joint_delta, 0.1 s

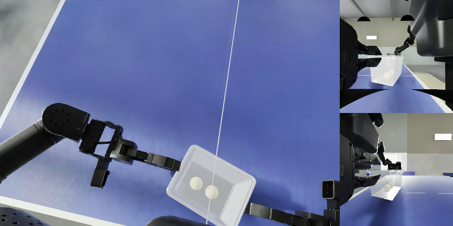R joints -115 -110 154 -119 -105 47 54, 167 -162 133, 4 100 0, 1 0 -100, 39. L joints -7 61 -29 -109 -58 -59 22, 231 51 128, -4 -100 1, 0 -1 -100, 9. Camera 148 47 752, 34 8 -94, 22 -98 0

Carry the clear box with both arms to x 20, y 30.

R491509522504502485501476 L503501500501494501500515
